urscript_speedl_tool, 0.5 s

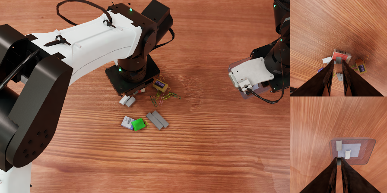R 284 662 312, 0 100 3, -36 -3 93, 12. L -20 671 298, 0 100 0, 86 0 51, 23. Camera 701, 1 92 38, 100 -1 0

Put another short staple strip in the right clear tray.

speedl(in_tool([-0.001, 0.000, 0.033, 0.05, 0.01, 0.00]), a=5) # right
rq_move(240) # right
speedl(in_tool([-0.002, 0.003, -0.002, -0.02, -0.02, 0.00]), a=5) # left
rq_move(190) # left
